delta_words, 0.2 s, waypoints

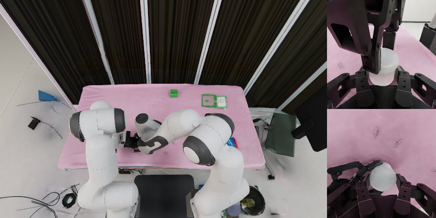R -96 1141 463, 1 100 1, 91 -1 -42, 51. L -101 1181 462, 94 34 2, 2 0 -100, 46. Camera 1199, 1 84 54, 100 -2 0

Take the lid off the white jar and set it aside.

R right 0 ccw 26 close 40 L right 0 tipaway 0 close 40
